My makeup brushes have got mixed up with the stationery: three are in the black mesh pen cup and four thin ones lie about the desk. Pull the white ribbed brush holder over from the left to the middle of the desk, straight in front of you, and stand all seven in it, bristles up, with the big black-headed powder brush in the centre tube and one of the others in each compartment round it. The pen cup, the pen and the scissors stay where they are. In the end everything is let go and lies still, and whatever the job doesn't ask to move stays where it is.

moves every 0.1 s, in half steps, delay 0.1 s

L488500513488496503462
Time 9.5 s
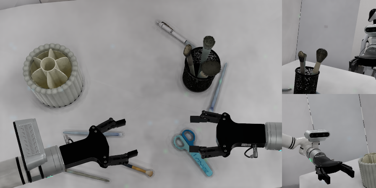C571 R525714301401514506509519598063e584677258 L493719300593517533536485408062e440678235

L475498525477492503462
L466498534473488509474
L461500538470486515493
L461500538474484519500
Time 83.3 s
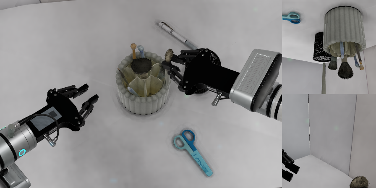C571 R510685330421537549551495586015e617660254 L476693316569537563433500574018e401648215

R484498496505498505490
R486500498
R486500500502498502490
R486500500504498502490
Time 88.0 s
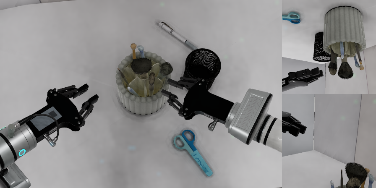C571 R515711325418529549549493587023e604673237 L476693316569537563433500574018e401648215

R541484479
R526492487
R519492490
R518488488
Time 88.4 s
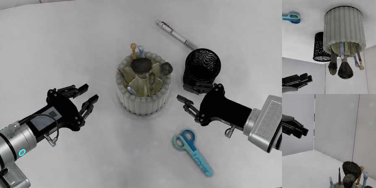C571 R520708322418529549549493587023e608671233 L476693316569537563433500574018e401648215

R520490488
R517494490
R515494492
R511494493
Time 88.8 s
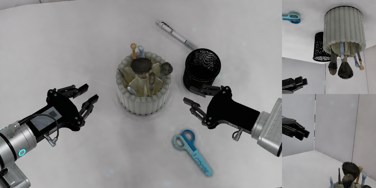C571 R523706320418529549549493587023e610669230 L476693316569537563433500574018e401648215

R511496493
R511496493
R511494495
R507496495
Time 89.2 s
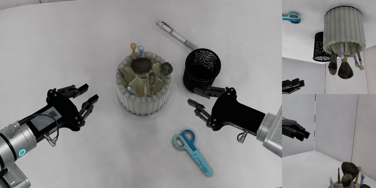C571 R525705319418529549549493587023e611668229 L476693316569537563433500574018e401648215

R504500496
hold
hold
hold
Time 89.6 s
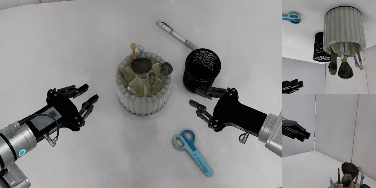C571 R526705318418529549549493587023e611668228 L476693316569537563433500574018e401648215

hold
hold
hold
hold
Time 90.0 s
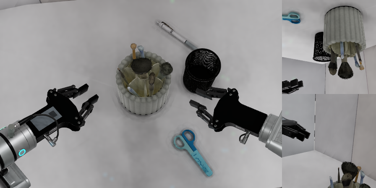C571 R526705318418529549549493587023e611668228 L476693316569537563433500574018e401648215

hold
hold
hold
hold
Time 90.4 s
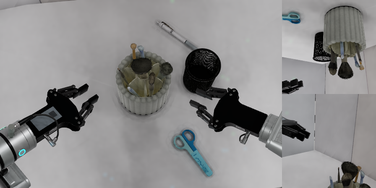C571 R526705318418529549549493587023e611668228 L476693316569537563433500574018e401648215

hold
hold
hold
hold
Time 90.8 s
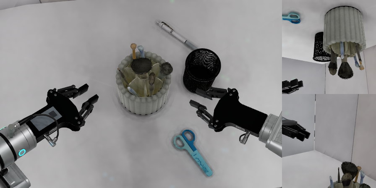C571 R526705318418529549549493587023e611668228 L476693316569537563433500574018e401648215

done
